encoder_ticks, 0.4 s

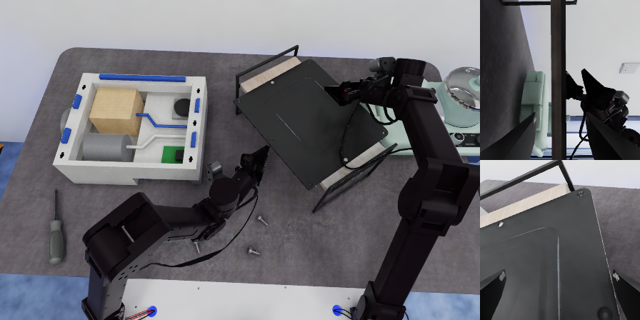R joints -9 124 107 -27 -48 -9, 567 -271 180, 58 66 -48, 50 -75 -42, 88. L joints -48 115 50 66 -12 -90, 377 -68 147, 81 -58 -2, 1 -1 100, 39. Camera -6 6 861, 45 -1 -89, 0 -100 1
1940,3463,3268,1737,1498,1941,88,1505,3362,2615,2795,1907,1020,39

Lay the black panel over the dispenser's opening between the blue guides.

1918,3463,3374,1622,1483,1885,88,1484,3422,2724,2739,1874,1015,38
